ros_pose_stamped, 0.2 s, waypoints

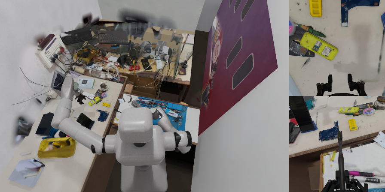R 317 102 79, 23 84 -48, 89 -39 -25, 12. L 468 492 104, 0 0 -100, -94 35 0, 35. Camera -193 -19 1330, 48 -2 -88, -6 -100 -1
right_pose: {position: {x: 0.3167, y: 0.1016, z: 0.0788}, orientation: {x: -0.755, y: -0.416, z: -0.354, w: 0.363}}
right_gripper: {position: 0.0116}
left_pose: {position: {x: 0.4679, y: 0.4924, z: 0.1036}, orientation: {x: -0.572, y: 0.820, z: 0.000, w: 0.001}}
left_gripper: {position: 0.0352}

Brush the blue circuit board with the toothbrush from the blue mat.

right_pose: {position: {x: 0.3115, y: 0.1503, z: 0.0884}, orientation: {x: -0.736, y: -0.503, z: -0.341, w: 0.300}}
right_gripper: {position: 0.0000}
left_pose: {position: {x: 0.4680, y: 0.4924, z: 0.1037}, orientation: {x: -0.572, y: 0.820, z: 0.000, w: 0.001}}
left_gripper: {position: 0.0363}
